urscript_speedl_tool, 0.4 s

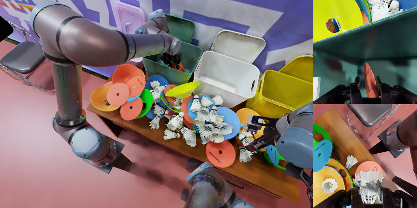R 392 589 125, -7 100 -6, -89 -9 -44, 38. L 124 691 624, 39 85 -35, -76 51 40, 40. Camera 804, 1 88 47, 100 -1 0

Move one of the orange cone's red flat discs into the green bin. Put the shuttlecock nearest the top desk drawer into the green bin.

speedl(in_tool([-0.238, 0.013, -0.132, -0.13, -0.15, -0.29]), a=5) # right
rq_move(255) # right
speedl(in_tool([0.035, -0.047, -0.238, 0.00, -0.01, -0.01]), a=5) # left
rq_move(141) # left
